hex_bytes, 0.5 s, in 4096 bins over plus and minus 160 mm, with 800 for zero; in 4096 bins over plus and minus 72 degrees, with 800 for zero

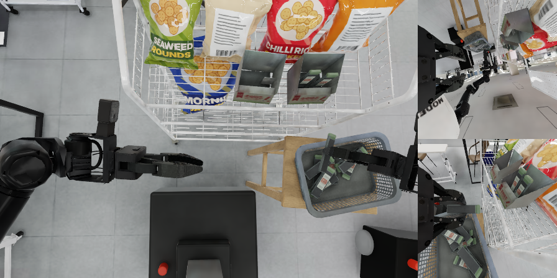R 362 656 36, -47 85 24, 84 51 -17, 28. L -7 507 -2, 100 -1 -7, -2 -96 -27, 45. Camera 697, 3 99 11, 100 -3 0

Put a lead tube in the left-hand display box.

84116983AB647BF6F2D08943700AFE80080080089B
